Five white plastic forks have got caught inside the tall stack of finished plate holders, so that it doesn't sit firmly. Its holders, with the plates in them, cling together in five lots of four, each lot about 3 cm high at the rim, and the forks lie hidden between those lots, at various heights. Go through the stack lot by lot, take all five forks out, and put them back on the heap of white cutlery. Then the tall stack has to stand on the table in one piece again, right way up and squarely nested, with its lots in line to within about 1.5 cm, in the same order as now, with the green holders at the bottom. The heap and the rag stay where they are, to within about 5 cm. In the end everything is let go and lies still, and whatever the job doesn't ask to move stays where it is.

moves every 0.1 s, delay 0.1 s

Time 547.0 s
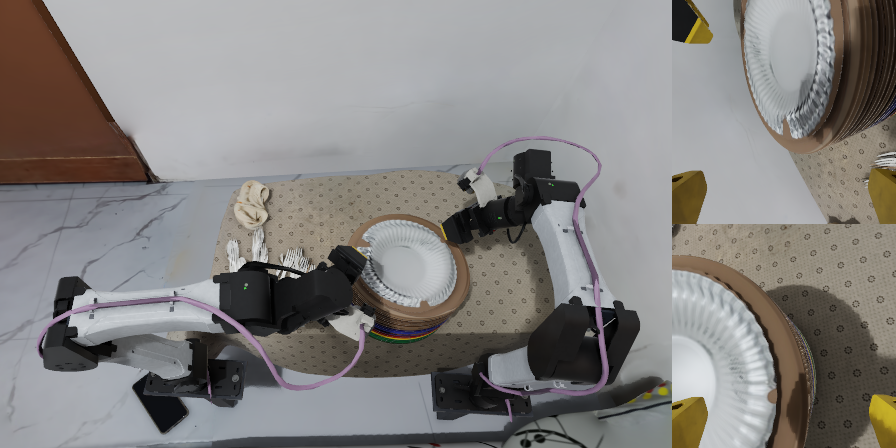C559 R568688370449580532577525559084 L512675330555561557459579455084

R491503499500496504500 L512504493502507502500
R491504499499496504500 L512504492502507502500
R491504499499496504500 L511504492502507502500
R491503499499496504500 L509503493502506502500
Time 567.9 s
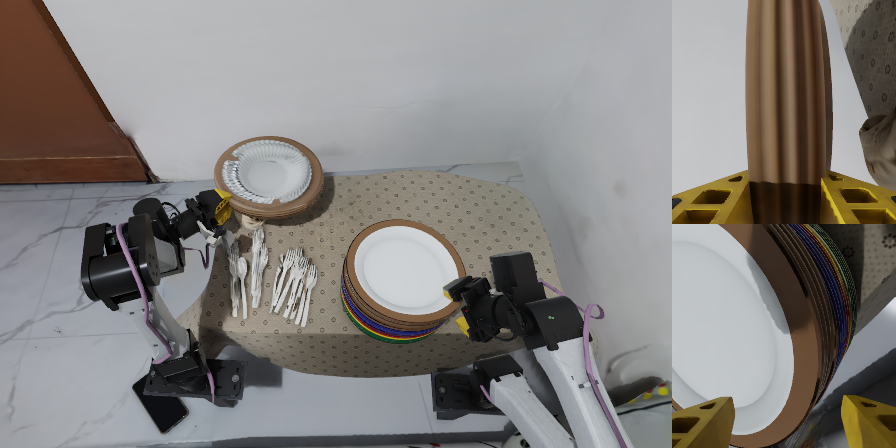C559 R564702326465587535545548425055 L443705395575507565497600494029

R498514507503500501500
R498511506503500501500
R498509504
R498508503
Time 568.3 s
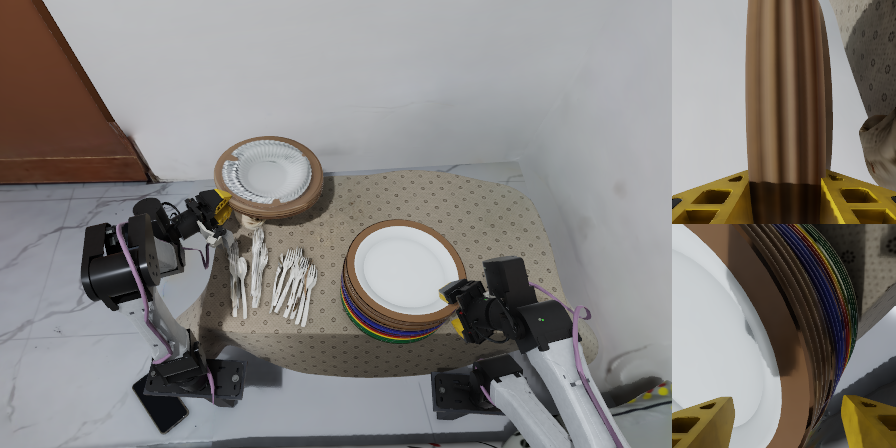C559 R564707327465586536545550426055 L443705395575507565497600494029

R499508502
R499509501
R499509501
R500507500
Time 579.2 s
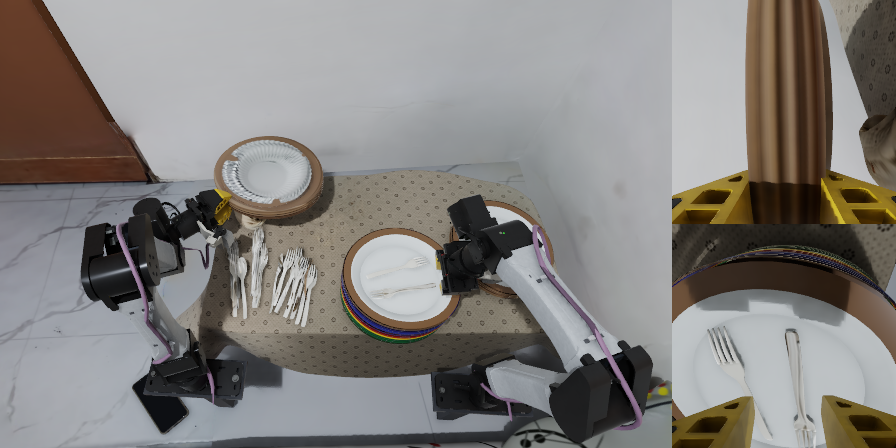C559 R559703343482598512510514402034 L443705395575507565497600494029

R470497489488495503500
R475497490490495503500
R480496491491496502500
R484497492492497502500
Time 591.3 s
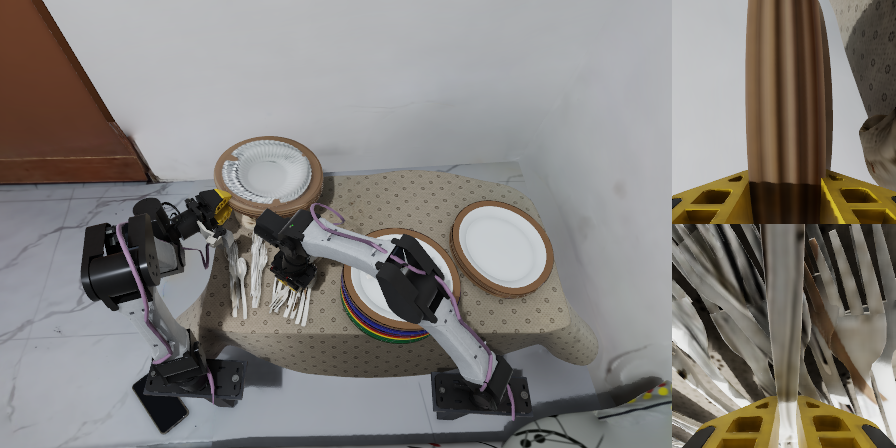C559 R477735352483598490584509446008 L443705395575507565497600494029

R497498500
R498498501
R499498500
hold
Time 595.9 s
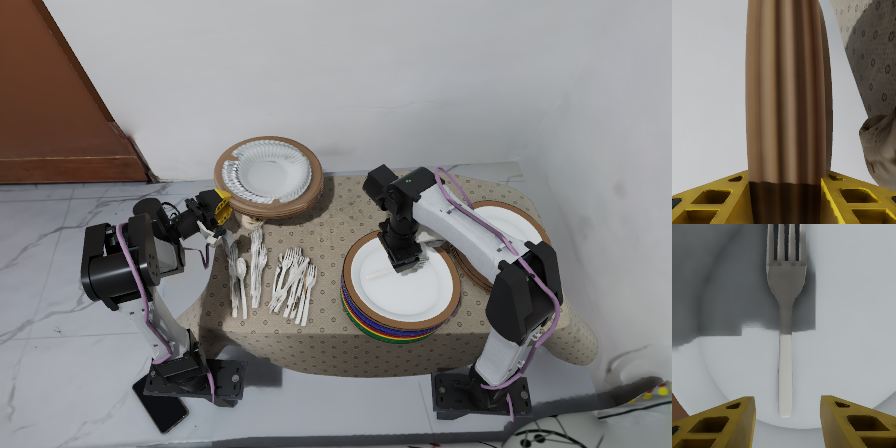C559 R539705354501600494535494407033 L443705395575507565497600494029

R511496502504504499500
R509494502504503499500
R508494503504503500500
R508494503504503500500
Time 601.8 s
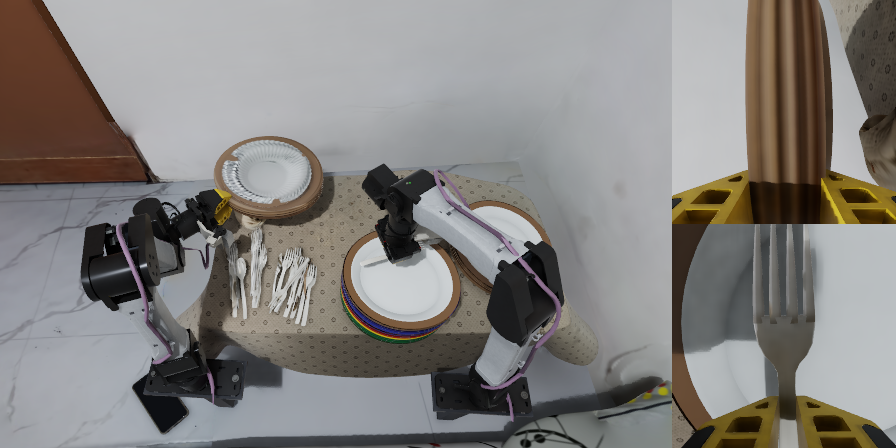C559 R532705356501600501540500409008 L443705395575507565497600494029

R471493487499484499500
R467490492502483500500
R466487494503483502500
R463488494504482502500
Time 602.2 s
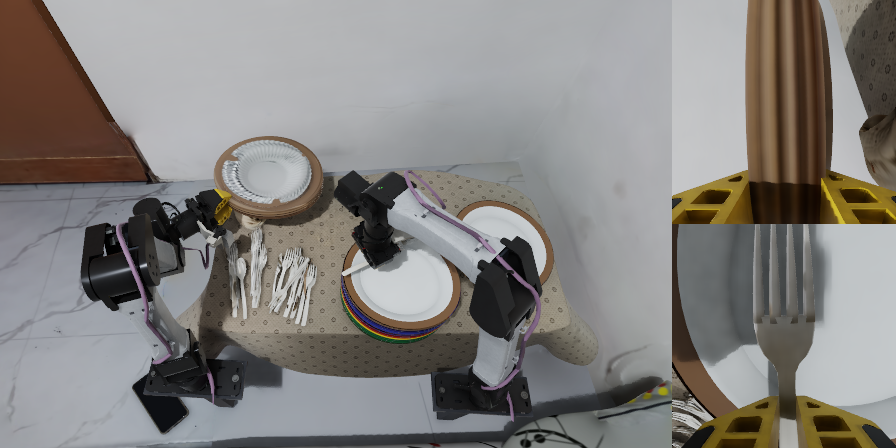C559 R520705354501600500555500416008 L443705395575507565497600494029

R463489494504481502500
R467490495504483502500
R466493495504481502500
R465495495505480502500
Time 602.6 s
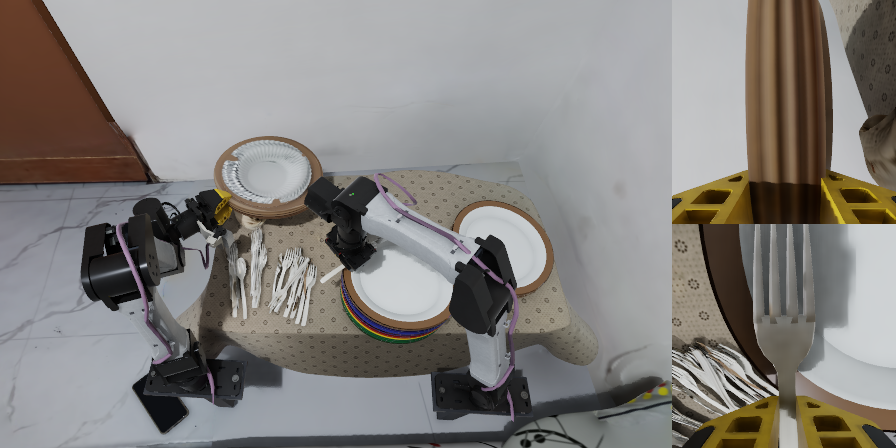C559 R508706353499600502568502427008 L443705395575507565497600494029

R469494497505482502500
R468499497505481502500
R466503499505480503500
R470502501505483503500
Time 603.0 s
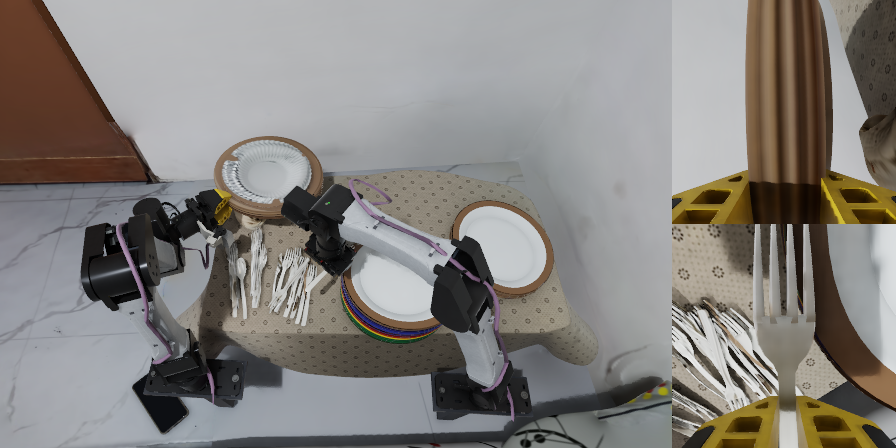C559 R500709351499600503579502438008 L443705395575507565497600494029

R469508500506482504500
R468512500506481504500
R469511501506482505500
R469517502506480505500
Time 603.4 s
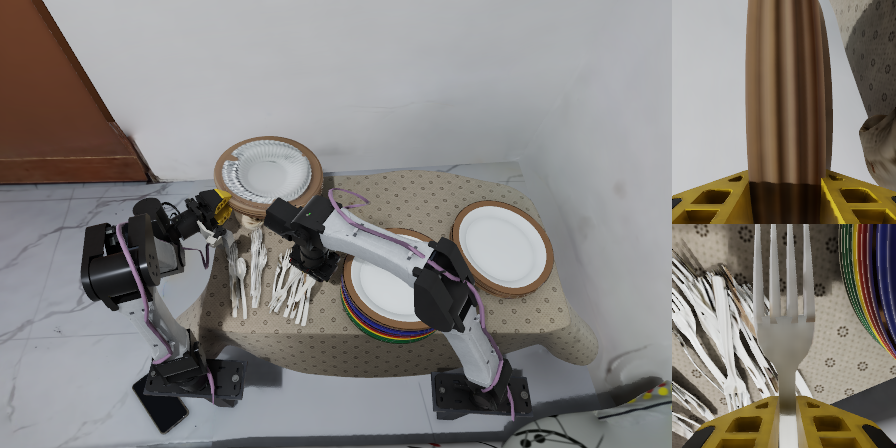C559 R491718350499600504589503454008 L443705395575507565497600494029

R470517503506480506500
R473515503506481506500
R479516503506484505500
R485515502505486504500
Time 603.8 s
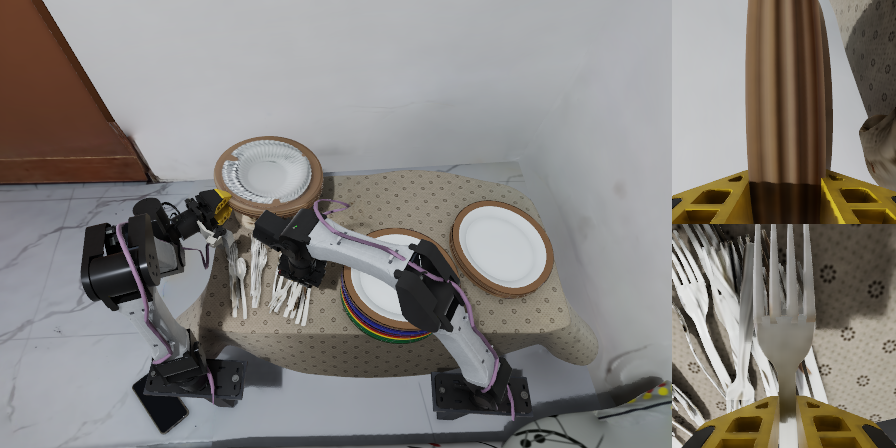C559 R485726350496600506595506468008 L443705395575507565497600494029

R488513503505488504500
R489509503505489504500
R489503503504491504500
R490501503504494504500
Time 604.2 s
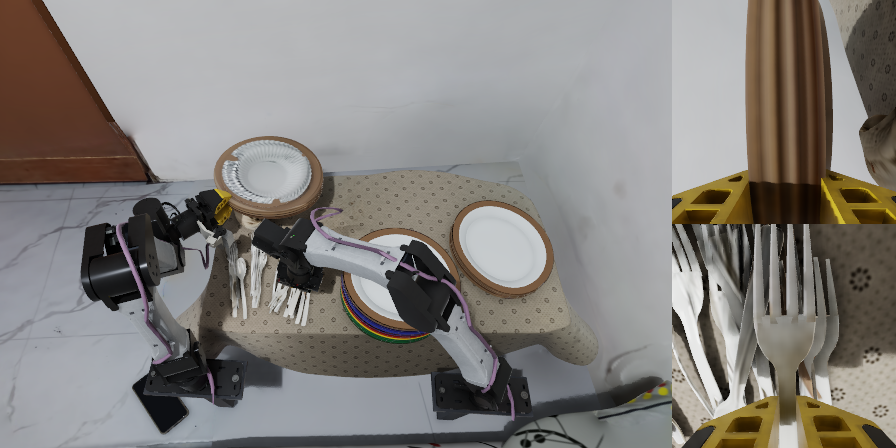C559 R484732350495600507597507476008 L443705395575507565497600494029

R492500502503496504500
R494502501503497503500
R494502501503497503500
R493502502503497503500
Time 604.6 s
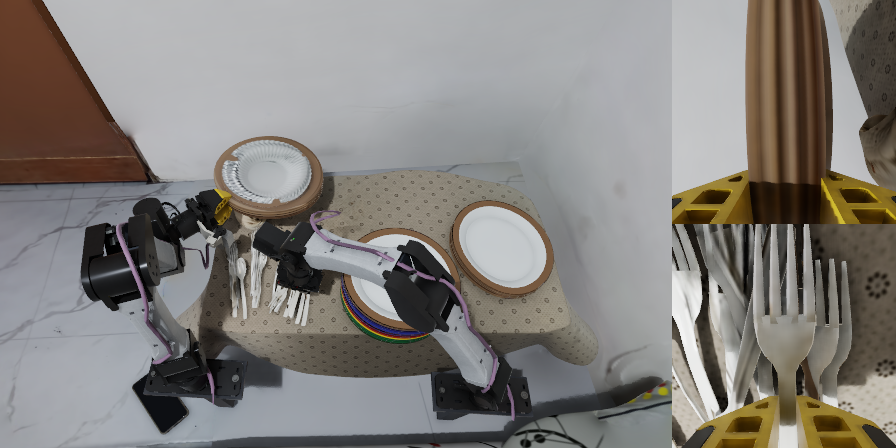C559 R483734351494600508597508477008 L443705395575507565497600494029

R494501501503497502500
R494499500502497502500
R495499499501497502500
R495499499501497502500
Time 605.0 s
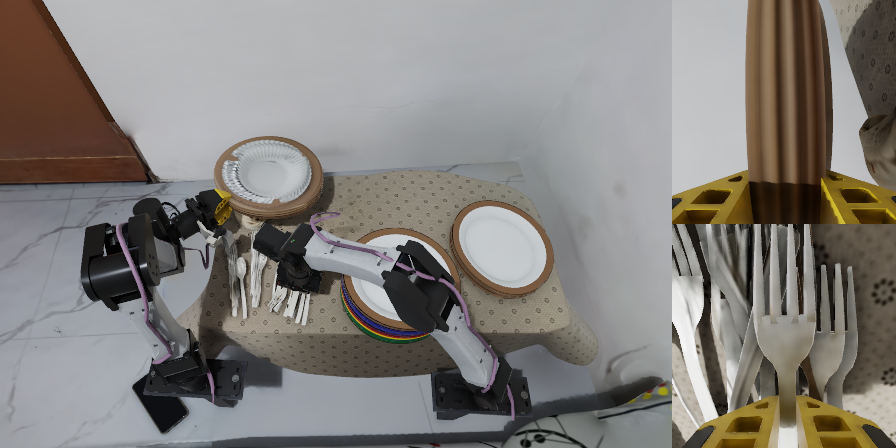C559 R483734351494599509597508477008 L443705395575507565497600494029

R495499499501497502500
R495499499501497502500
R495498499
R496498498
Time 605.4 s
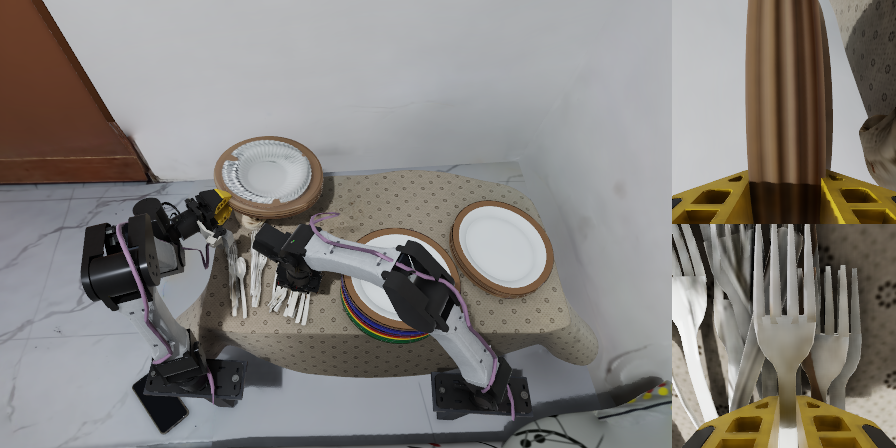C559 R483735351493599510597509479008 L443705395575507565497600494029

R497498498
R498498499
R499498499
R499498499
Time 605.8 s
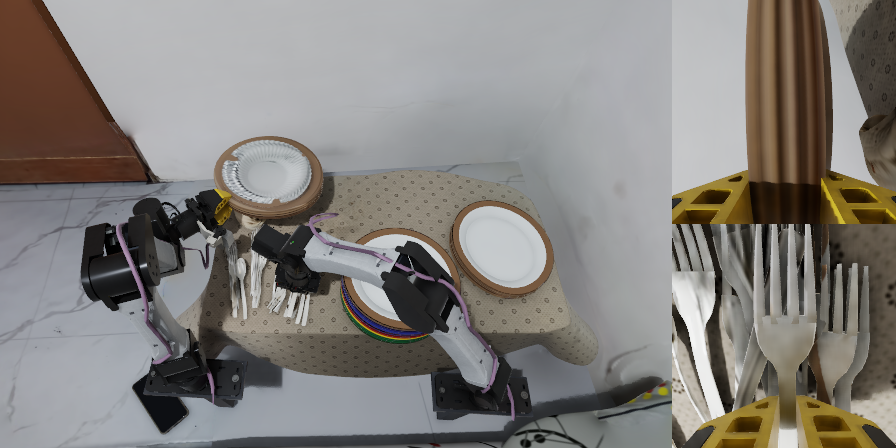C559 R482735351492599510598510480008 L443705395575507565497600494029

R500498499
R500498500
R500498500
R500498500
R500498500
R500498500
R500498500
R500498500500500500520
R500498500500501500520
R501498501500501500513
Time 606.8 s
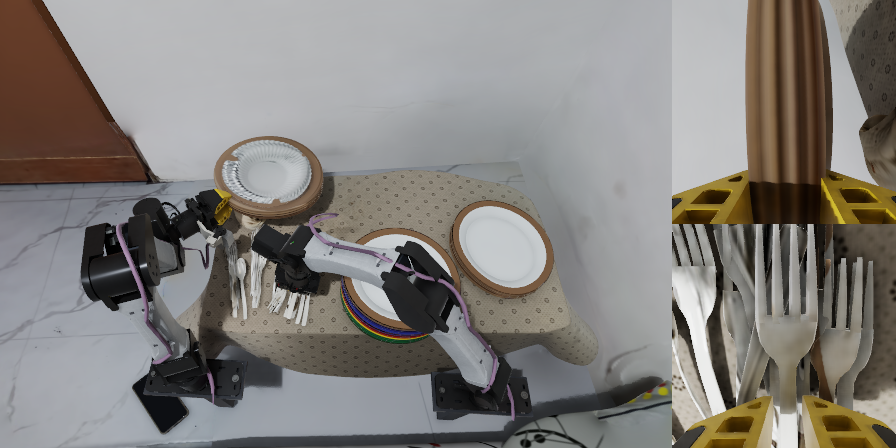C559 R482735350492599509597510480027 L443705395575507565497600494029

R501498502
R501498502
R501498502
R502487502
R502476502
R503455502
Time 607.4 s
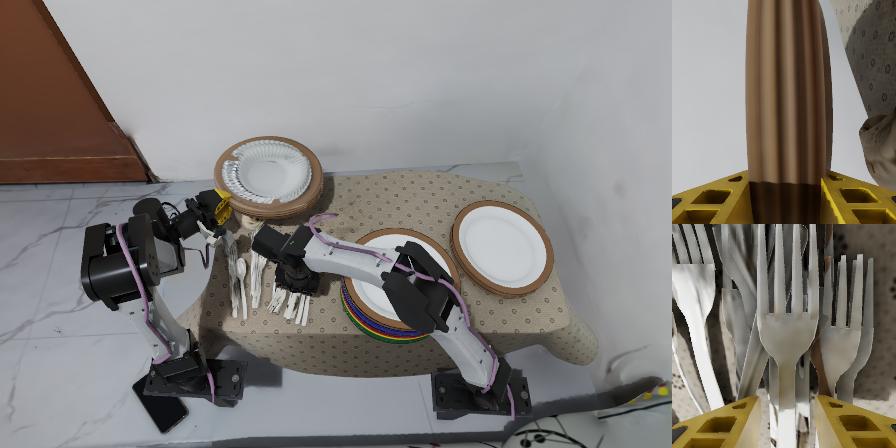C559 R482734350493599508598509480027 L443705395575507565497600494029

R503436503
R516427497502502503527
R530424490502504504527
R547431483501506504514
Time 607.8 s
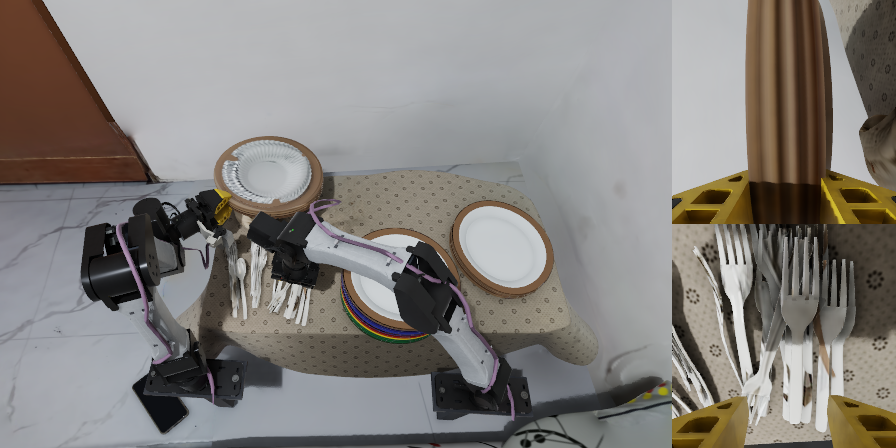C559 R485714348489599510597513480054 L443705395575507565497600494029

R554441481501508504500
R558453480500510504500
R557460481500511505500
R551469483500510506500
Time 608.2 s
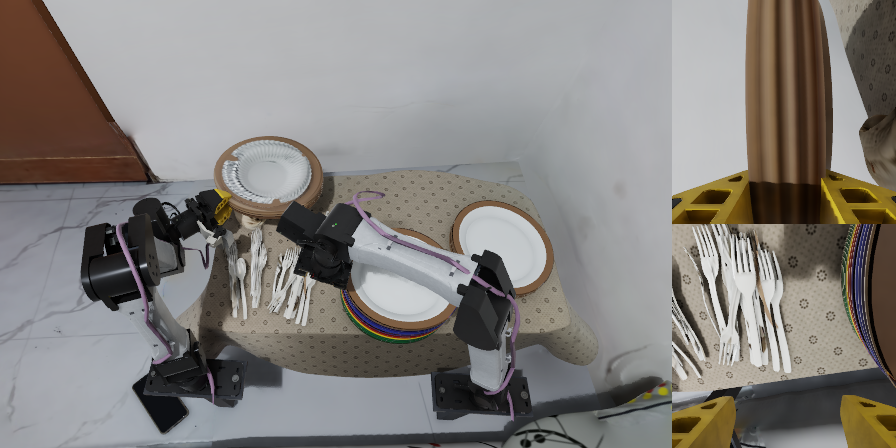C559 R503699341486598512595517472054 L443705395575507565497600494029

R546476486501509506500
R542482488500509506500
R527490493500507504500
R528494494500508506500
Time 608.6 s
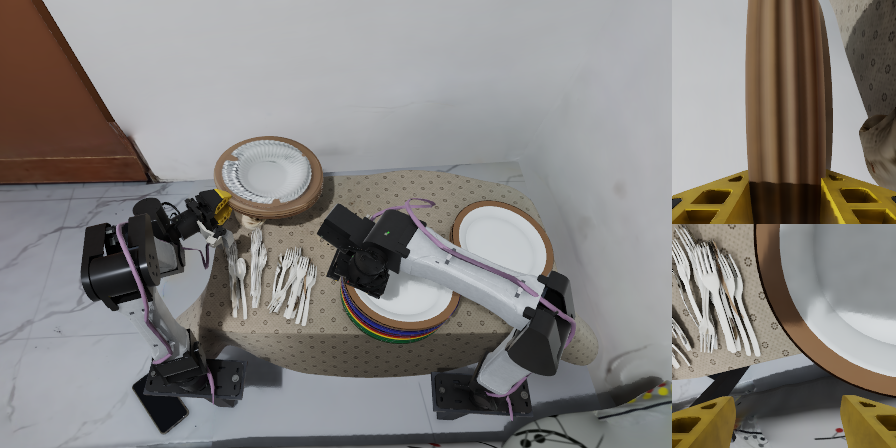C559 R516693336483598514591521466054 L443705395575507565497600494029

R531497493501510507500
R540498491501512509500
R526492495502510509500
R523494497503510510500
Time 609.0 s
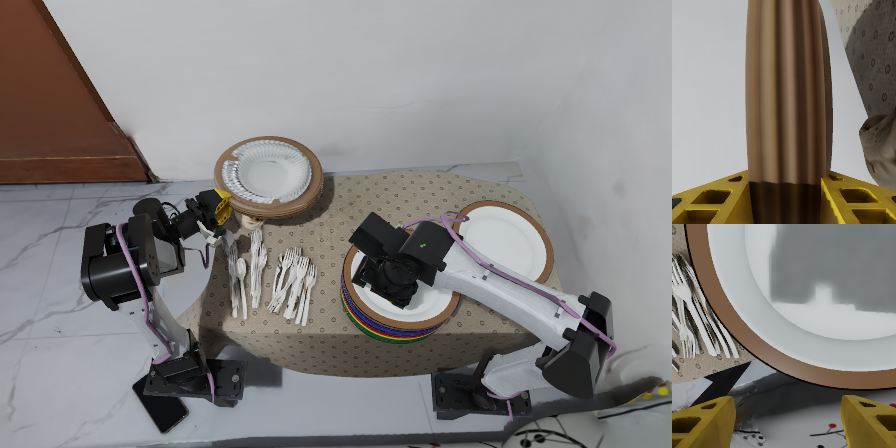C559 R528694332480597515587525458054 L443705395575507565497600494029

R525501497503511510500
R535507494502513510500
R524500497502510509500
R522500499503510510500
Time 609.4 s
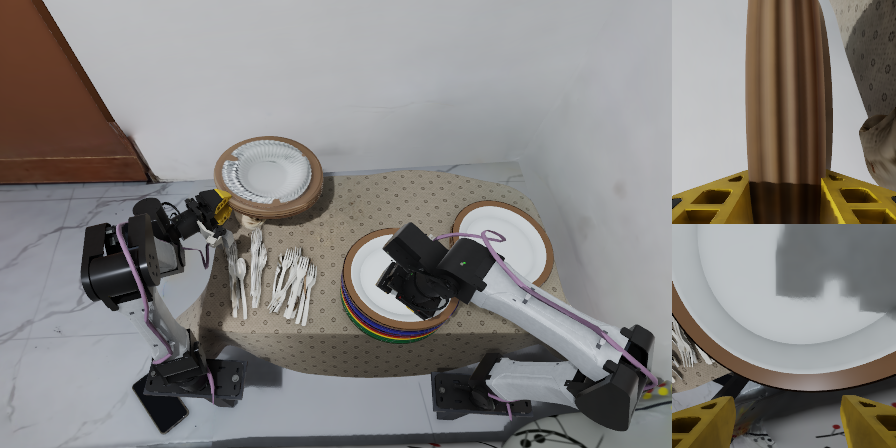C559 R539695329474595520579532448054 L443705395575507565497600494029

R524505499502510510500
R534512496502512510500
R523505497502508509500
R519504498503507509500
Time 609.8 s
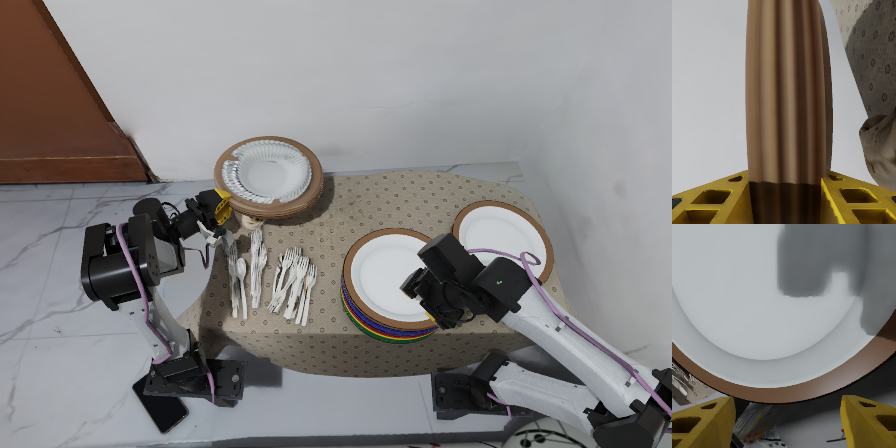C559 R549698327471593524570538439054 L443705395575507565497600494029

R518506499502505508500
R522510498502506507500
R518506498503504507500
R513504497503501505500
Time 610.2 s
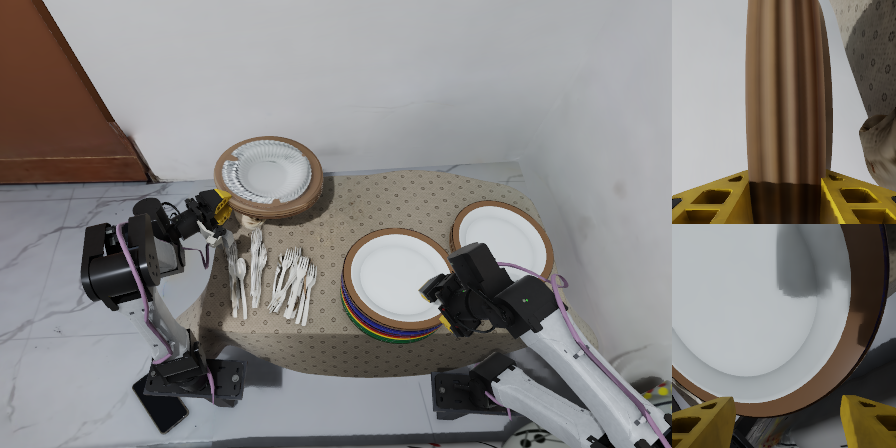C559 R557701326466589530560545434054 L443705395575507565497600494029

R507503498501499503500
R506504498501498502500
R505504498501499502500
R507504498501500503500
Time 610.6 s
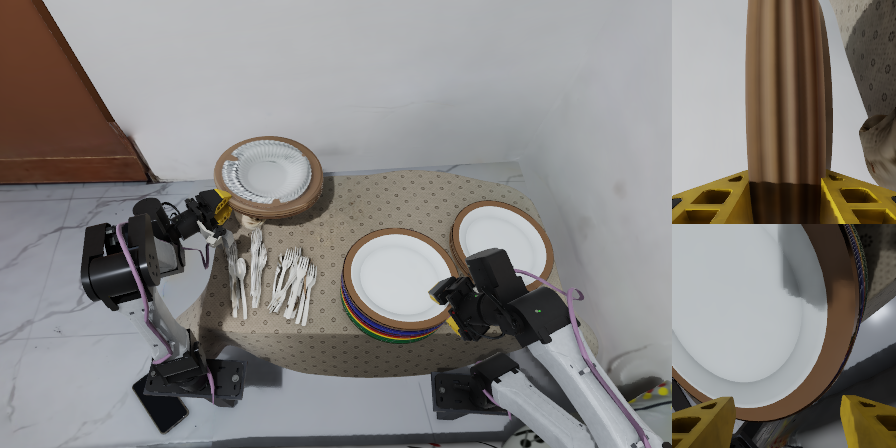C559 R560702326466589530558545432054 L443705395575507565497600494029

R506503498
R506502498502499503500
R505503497501499502500
R505503497
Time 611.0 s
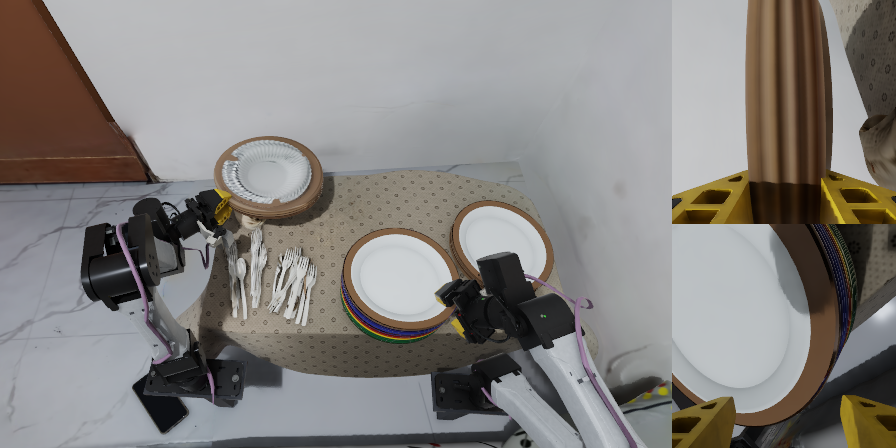C559 R563703325465588532555547431054 L443705395575507565497600494029

R502502499
R500501500502498501500
R498500500502497501500
R499500500502498501500
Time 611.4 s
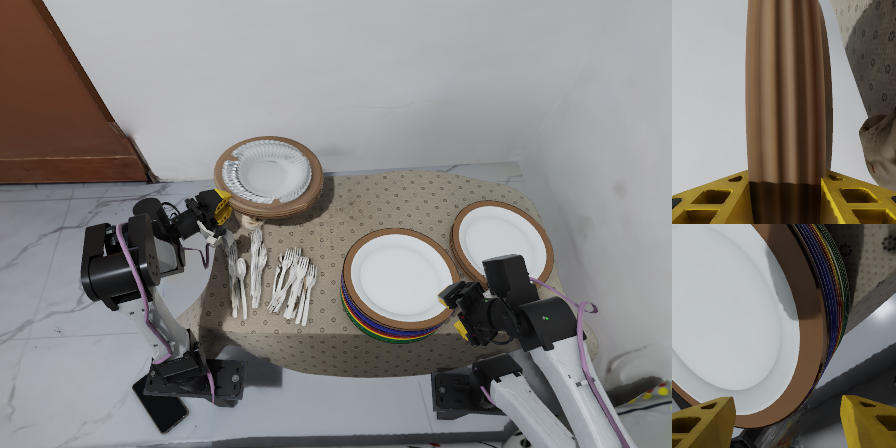C559 R564703324465588532555547431054 L443705395575507565497600494029

hold
hold
hold
R499499502
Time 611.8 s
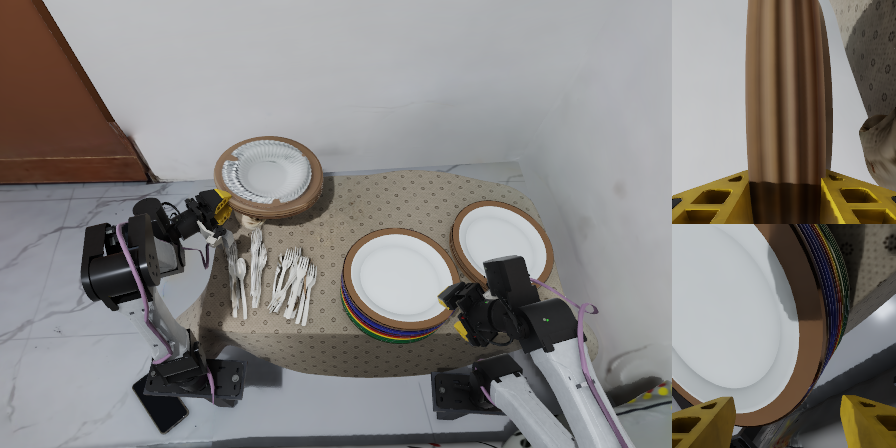C559 R563704324464588532556548432054 L443705395575507565497600494029

R499499502
R499499502
R498507503
R497516505
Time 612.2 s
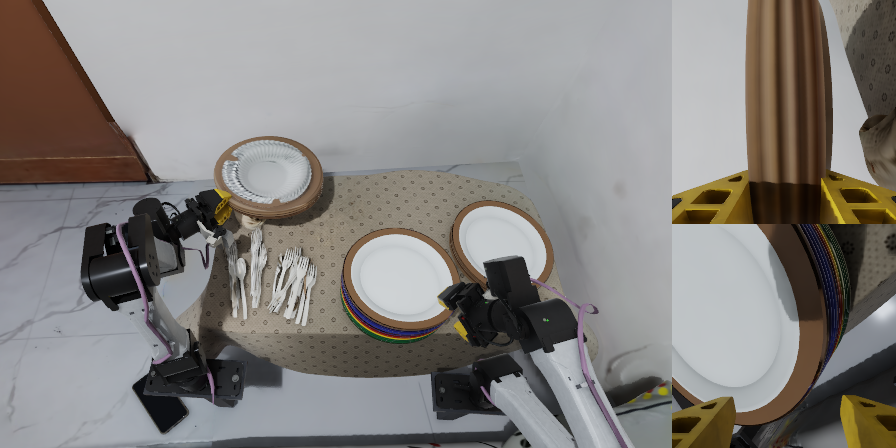C559 R563705324464588532556548432054 L443705395575507565497600494029

R496522506
R496520507502501501500
R495515509503502502500
R496511509504502502500
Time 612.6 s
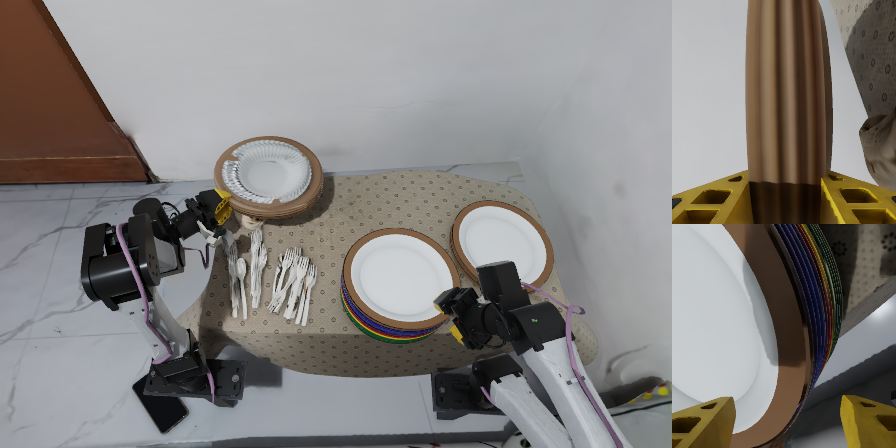C559 R563713324464588530556547432054 L443705395575507565497600494029

R496507508503502502500
R497505507503502501500
R498504506
R498506504
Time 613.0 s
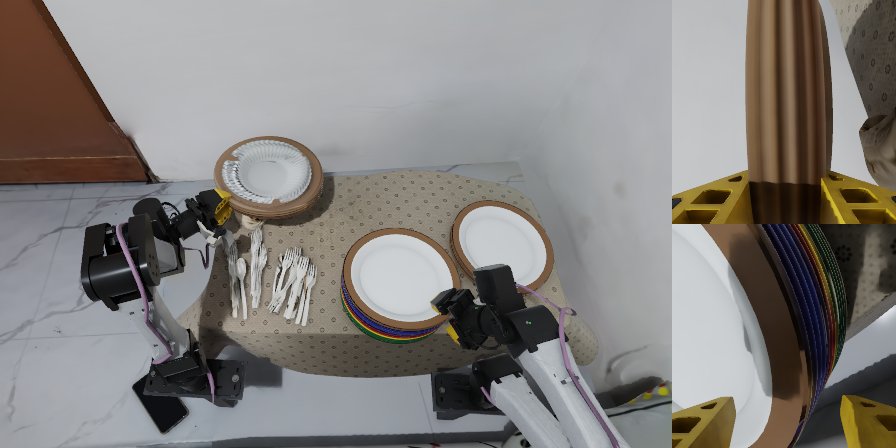C559 R562715325463587532556548433054 L443705395575507565497600494029

R499507504
R499507503
R499503504
R499500504
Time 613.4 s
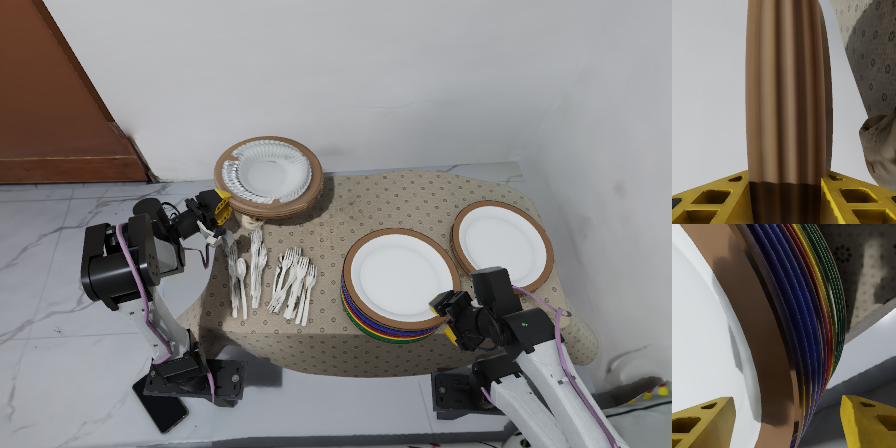C559 R562718325463587532556548433054 L443705395575507565497600494029

R499498504
R499499503
R500499502
R500499502
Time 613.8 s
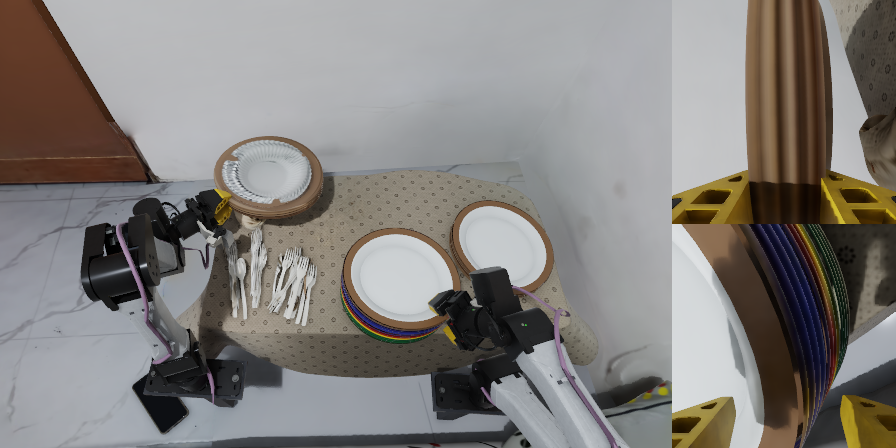C559 R562718326462587533555549433054 L443705395575507565497600494029

hold
hold
R501500501500500500460
R500500500500500500460
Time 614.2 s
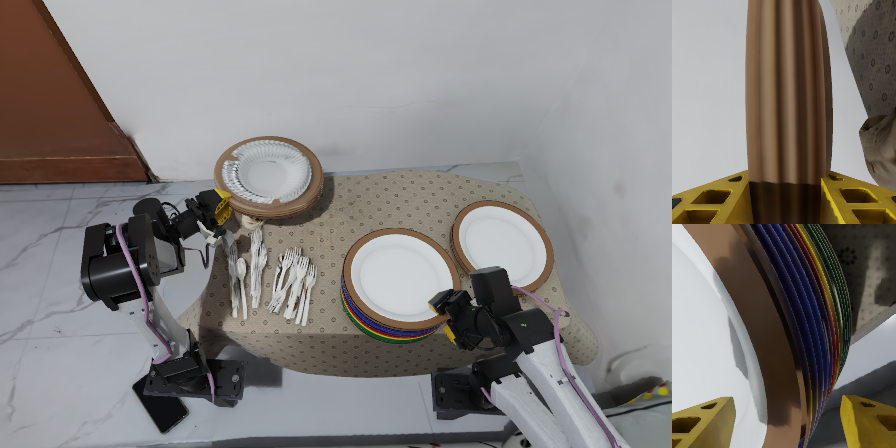C559 R562718326463587533555549432034 L443705395575507565497600494029

R500500500500500500465
R500500500500500500467
R500500500500500500467
R500500500500500500467
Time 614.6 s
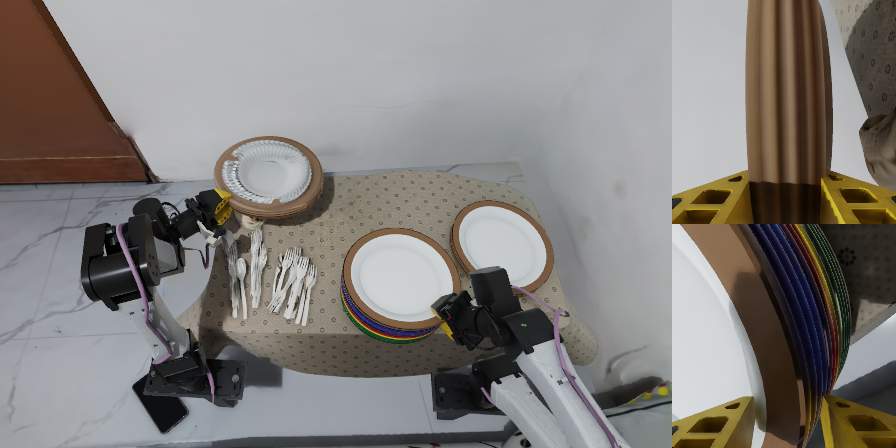C559 R562717326463587533555549432033 L443705395575507565497600494029

R500493500
R500487500
R500474500
R500461501
R498459503
R495461505504499503490
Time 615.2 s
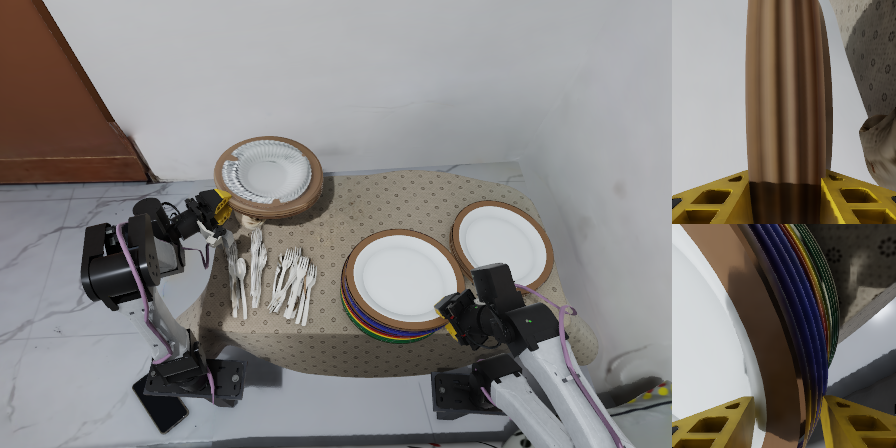C559 R563711325466589530555545430033 L443705395575507565497600494029

R495473505504499503490
R495482504503499503490
R495486505503499503490
R494486507504499504490
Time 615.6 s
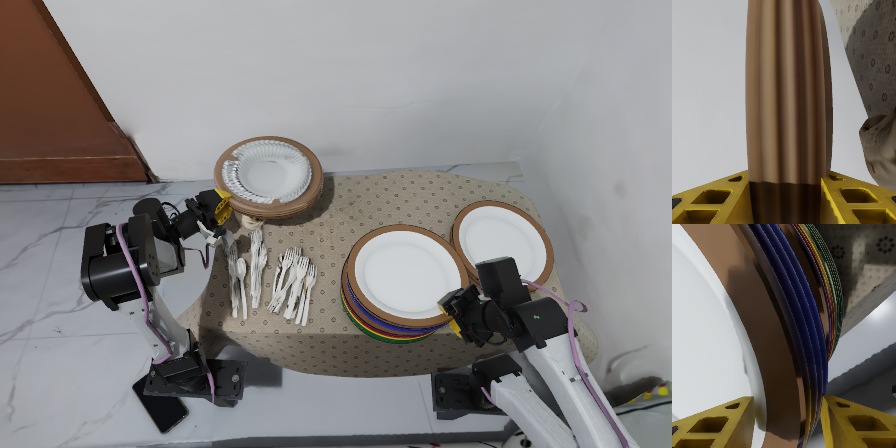C559 R564709324467590529556543429033 L443705395575507565497600494029

R494484508506499504490
R493484509506499505490
R493485509506499504490
R494490507505499504490
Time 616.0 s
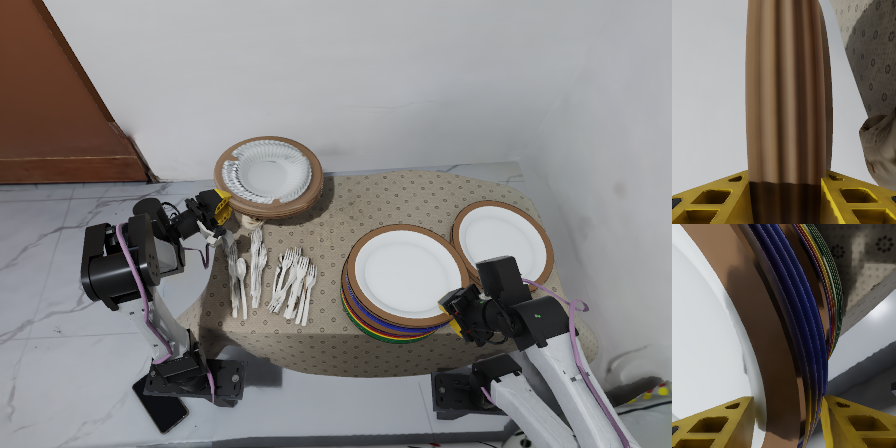C559 R563706325466589531555545430033 L443705395575507565497600494029

R495493505504499503490
R496496504502499503490
R497498502
R498498502
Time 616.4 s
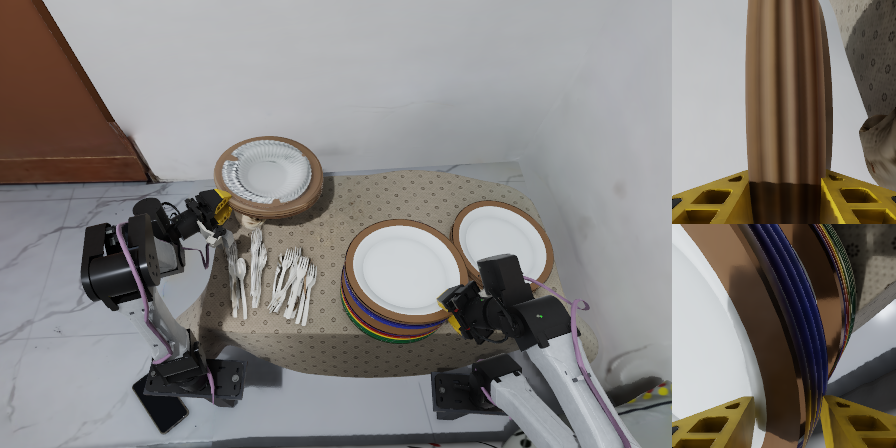C559 R562705326463588532555548431033 L443705395575507565497600494029

R499498501
hold
hold
hold
